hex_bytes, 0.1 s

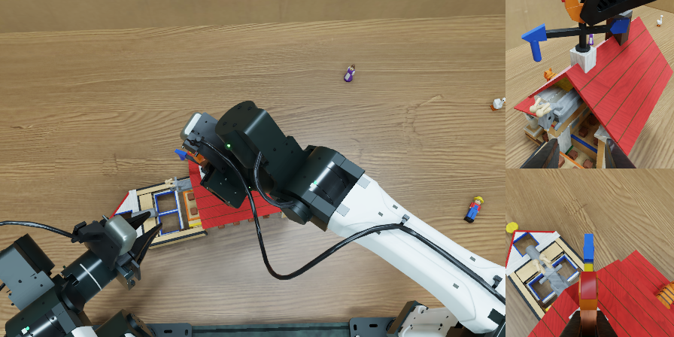R -68 633 235, -61 71 34, 48 0 88, 8. L -159 661 145, 65 28 71, 74 0 -68, 25. Camera 906, 0 94 34, 100 0 0

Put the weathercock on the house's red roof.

8037FC804800800800C05800800800800800800B8E
